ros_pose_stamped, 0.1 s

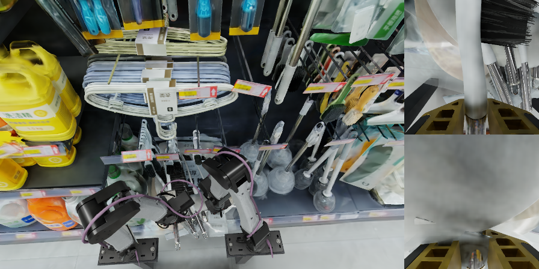R 196 -123 139, 18 -7 -98, 36 -92 13, 21. L 133 73 233, 23 -3 -97, 15 -99 7, 21. Camera -161 -26 1245, 57 -3 -82, -6 -100 0
right_pose: {position: {x: 0.1961, y: -0.1233, z: 0.1389}, orientation: {x: 0.978, y: 0.187, z: 0.081, w: 0.051}}
right_gripper: {position: 0.0210}
left_pose: {position: {x: 0.1333, y: 0.0730, z: 0.2331}, orientation: {x: 0.990, y: 0.077, z: 0.115, w: 0.025}}
left_gripper: {position: 0.0215}

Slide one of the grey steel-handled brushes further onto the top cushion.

right_pose: {position: {x: 0.1930, y: -0.1245, z: 0.1378}, orientation: {x: 0.978, y: 0.187, z: 0.075, w: 0.050}}
right_gripper: {position: 0.0000}
left_pose: {position: {x: 0.1333, y: 0.0730, z: 0.2331}, orientation: {x: 0.990, y: 0.077, z: 0.114, w: 0.025}}
left_gripper: {position: 0.0000}
